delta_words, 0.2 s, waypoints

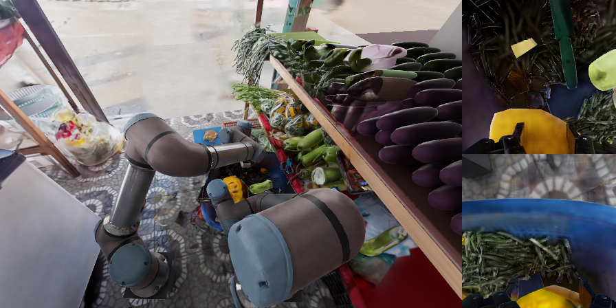R 23 907 391, 18 97 16, -97 15 21, 73. L 56 882 560, -10 87 -49, 98 -1 -22, 52. Camera 1163, 2 77 64, 100 -3 0

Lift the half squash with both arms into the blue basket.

R right 11 down 18 away 2 tipaway 1 close 1 L right 11 down 21 near 6 tipnear 1 open 1
